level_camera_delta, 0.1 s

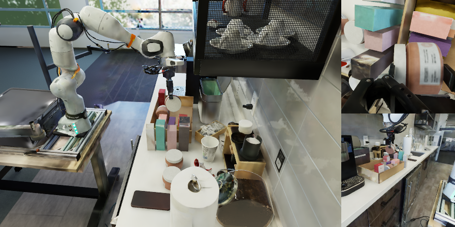R 0 617 1086, 7 93 -36, -7 36 93, 70. Camera 862, 0 55 83, 100 0 0

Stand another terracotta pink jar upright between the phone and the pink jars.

R488479468493494497460
